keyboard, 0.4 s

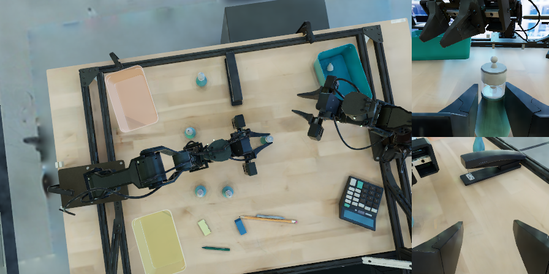R 283 925 160, -80 53 29, 34 -1 94, 46. L 188 951 50, 97 11 23, 23 2 -97, 22. Camera 1009, 0 100 6, 100 0 0

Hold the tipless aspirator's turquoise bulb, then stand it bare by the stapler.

R> a27 f27 s90 q16 j1 L> x16
